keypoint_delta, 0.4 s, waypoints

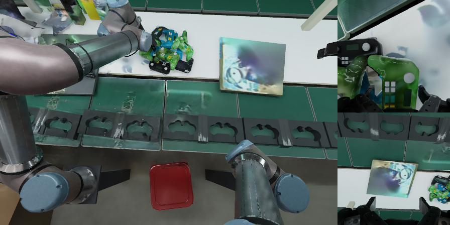R 463 331 290, 0 87 49, -100 -1 2, 88. L -117 694 643, 30 95 8, -88 24 42, 88. Camera 757, 0 94 33, 100 0 0

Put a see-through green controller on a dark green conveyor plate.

L500501500548487476450514522
